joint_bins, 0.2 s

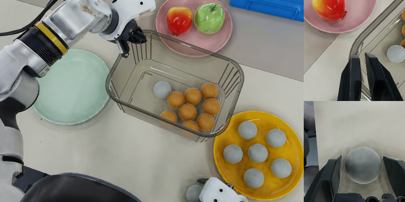R joints 18 -65 10 -31 21 10 48, 153 -107 18, 15 75 -64, 97 -22 -2, 52. L joints -83 45 -60 36 -50 52 -43, 414 97 122, 38 -46 -80, -75 -66 1, 7. Camera 68 -43 695, 35 12 -93, 33 -94 0

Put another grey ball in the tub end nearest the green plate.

128 128 128 128 128 128 128 75 128 128 128 128 128 128 128 0
